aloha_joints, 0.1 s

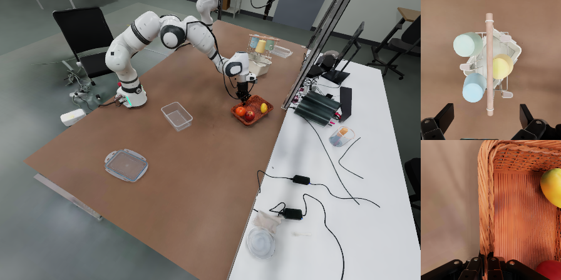R joints 32 53 -2 -79 -25 142 -18, 693 -179 37, 32 -13 -94, 87 -35 35, 6. L joints -17 6 -1 -90 1 97 -24, 572 373 417, 0 0 -100, 12 -99 0, 88. Camera 852 -1168 868, -22 55 -81, 89 45 7
[-0.305, 0.104, -0.012, -1.569, 0.016, 1.694, -0.417, 0.99, 0.554, 0.918, -0.032, -1.386, -0.440, 2.479, -0.311, 0.07]

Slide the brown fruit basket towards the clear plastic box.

[-0.305, 0.104, -0.012, -1.569, 0.016, 1.694, -0.417, 1.00, 0.620, 0.826, -0.053, -1.537, -0.448, 2.496, -0.191, 0.00]
